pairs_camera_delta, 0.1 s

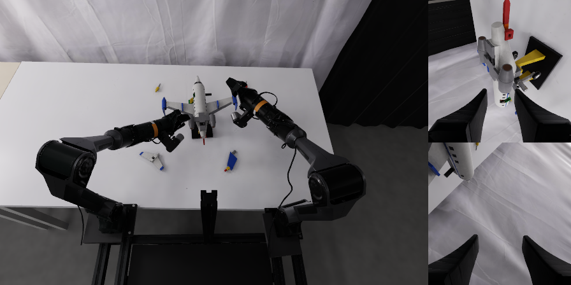R 69 -191 828, -57 -64 52, -51 -22 -83, 59. L -113 -80 909, 68 -28 68, -52 47 72, 36. Camera 918, 2 -49 -87

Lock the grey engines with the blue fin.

R: position x=+6 y=+39 z=+2 rotation rx=-6.4 ry=+11.5 rz=-1.3 grip=-7 | L: rotation rx=+0.0 ry=-0.1 rz=+0.0 grip=+1
